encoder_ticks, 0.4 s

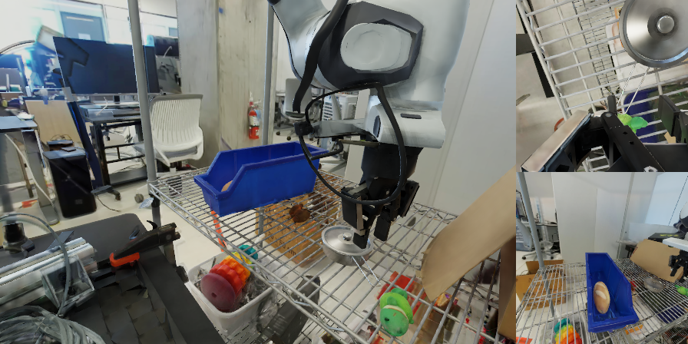R joints 25 41 -32 -112 37 142 68, 598 -75 93, 0 2 -100, 99 -16 0, 44. Camera 231 -254 333, 56 75 -35, 80 -59 3
2330,2509,1679,771,2470,3659,2820,44

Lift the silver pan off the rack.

2374,2543,1642,791,2501,3645,3054,45
